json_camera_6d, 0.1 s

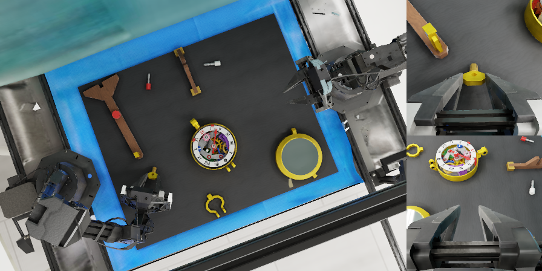R 238 -111 1169, -76 34 56, -36 -93 7, 22. L -160 130 1314, 13 -75 65, 99 16 -2, 29. Camera 1361, 0 -8 -100
{"right": {"position": [0.238, -0.111, 1.169], "rotation": [-0.540, 0.148, -0.829, -0.362, -0.930, 0.069], "gripper": 0.022}, "left": {"position": [-0.160, 0.130, 1.314], "rotation": [0.089, -0.640, -0.763, 0.987, 0.160, -0.019], "gripper": 0.029}}

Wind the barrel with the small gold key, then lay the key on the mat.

{"right": {"position": [0.238, -0.111, 1.170], "rotation": [-0.538, 0.150, -0.830, -0.362, -0.930, 0.067], "gripper": 0.022}, "left": {"position": [-0.163, 0.127, 1.318], "rotation": [0.103, -0.621, -0.777, 0.987, 0.161, 0.001], "gripper": 0.000}}
